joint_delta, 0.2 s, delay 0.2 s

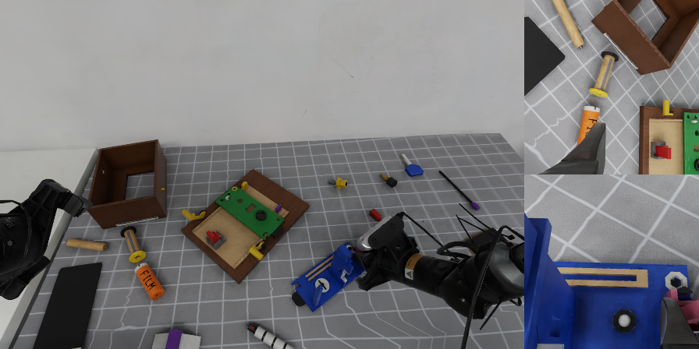R joints 22 106 -18 -14 -39 1, 285 -151 25, 56 40 -73, 57 -82 0, 17. L joints 0 48 -44 5 55 -60, 216 322 257, 62 5 -78, 66 -58 48, 86. Camera 11 38 597, 66 2 -75, 0 -100 -3

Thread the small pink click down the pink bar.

R506522505522461485483 L500500500500500500501
